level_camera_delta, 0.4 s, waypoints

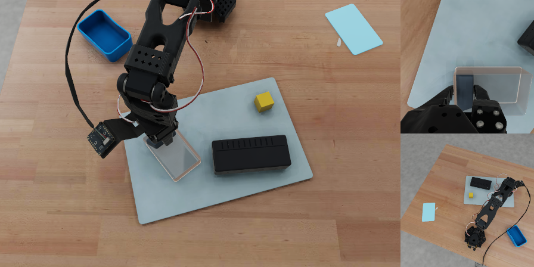R -65 444 149, 0 100 0, 63 0 -78, 23. Camera 469, -1 94 33, 100 1 0

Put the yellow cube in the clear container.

R499505501500500500516
